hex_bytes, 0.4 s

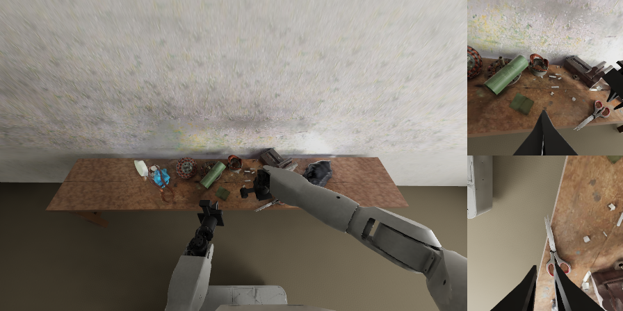R 135 845 377, -1 100 0, -20 0 98, 19. L -74 769 311, 21 35 91, 96 -24 -13, 0. Base. Camera 1052, 0 80 60, 100 0 0

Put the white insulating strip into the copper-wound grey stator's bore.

800800800800800800C71800800800800800800FFF8FC831800
